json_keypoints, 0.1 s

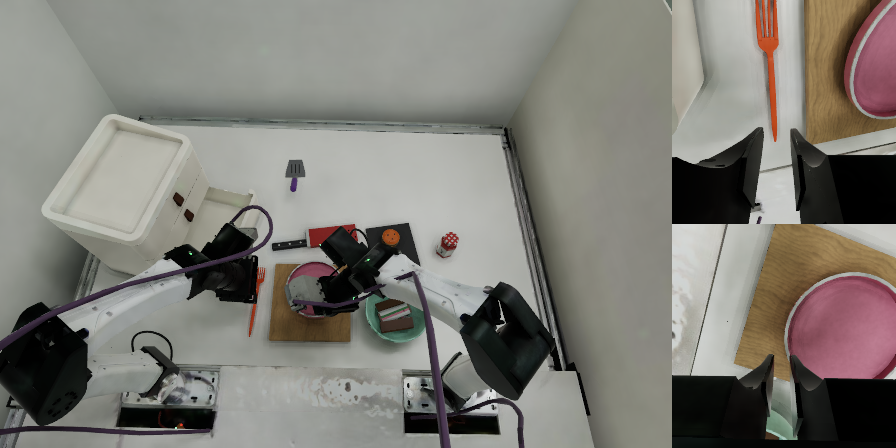R 163 -38 87, -20 52 -83, 94 34 -1, 13. L 191 150 73, 26 -20 -94, -7 -98 19, 25. Camera -89 -42 963, 47 0 -88, 3 -100 2
{"right": {"points": [186.8, -101.0, 186.2, 147.5, -43.5, 87.1, 178.5, -32.5, 86.7]}, "left": {"points": [159.6, 174.2, 186.3, 189.2, 128.2, 77.2, 192.4, 172.3, 68.7]}}

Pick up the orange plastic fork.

{"right": {"points": [188.0, -99.7, 193.9, 149.2, -41.6, 94.9, 180.2, -30.4, 94.8]}, "left": {"points": [159.7, 174.2, 186.3, 189.2, 127.9, 77.2, 192.4, 172.6, 68.6]}}
